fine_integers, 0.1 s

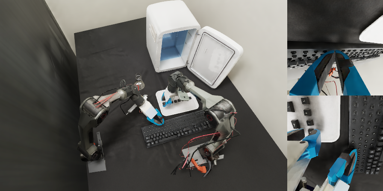R 314 -108 32, 2 1 -100, -99 -16 -2, 28. L 173 -76 31, -40 -56 -73, 64 -74 22, 0. Camera -135 26 955, 48 0 -88, -2 -100 -2
31394,-10837,3194,-23755,20194,-84,2761,17282,-7565,3096,24504,7947,-8139,0

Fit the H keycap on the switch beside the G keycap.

31392,-11069,2220,-23819,20357,-38,2910,17185,-7186,1002,24871,8208,-8076,0
